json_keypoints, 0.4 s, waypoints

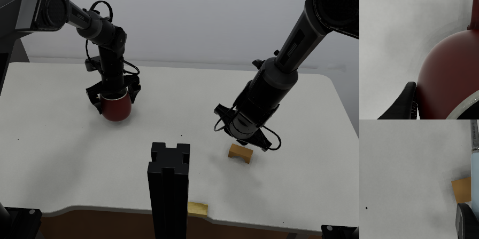R 306 -131 102, 49 -1 -87, -54 -79 -29, 12. L 441 205 68, 6 8 -100, 54 -84 -3, 91. Camera -214 -17 653, 72 4 -70, 6 -100 0
{"right": {"points": [247.8, -129.1, 207.0, 315.0, -118.1, 106.9, 297.9, -143.2, 97.7]}, "left": {"points": [433.3, 196.2, 187.9, 471.1, 158.7, 66.9, 410.9, 251.6, 70.0]}}

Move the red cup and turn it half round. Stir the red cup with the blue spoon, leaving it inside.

{"right": {"points": [272.1, -143.4, 234.8, 330.1, -118.1, 132.4, 315.7, -128.7, 123.5]}, "left": {"points": [424.4, 169.7, 186.2, 430.5, 137.9, 65.5, 440.7, 207.3, 68.1]}}
